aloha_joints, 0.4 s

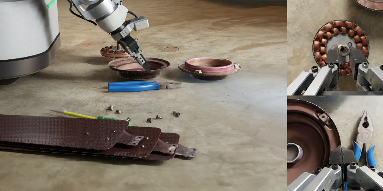R joints -83 62 2 94 29 -25 15, 329 -170 49, 56 14 -82, 25 -97 0, 2. L joints 11 -36 90 -113 -73 16 -34, 252 121 122, 29 -29 -91, -71 -71 0, 15. Camera 228 -1454 363, 7 95 -29, 100 -7 0
[0.187, -0.635, 1.579, -1.978, -1.266, 0.284, -0.596, 0.15, -1.449, 1.089, 0.039, 1.641, 0.501, -0.434, 0.260, 0.02]

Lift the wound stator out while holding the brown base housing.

[0.213, -0.649, 1.560, -1.948, -1.246, 0.265, -0.585, 0.00, -1.449, 1.089, 0.039, 1.641, 0.501, -0.434, 0.260, 0.00]
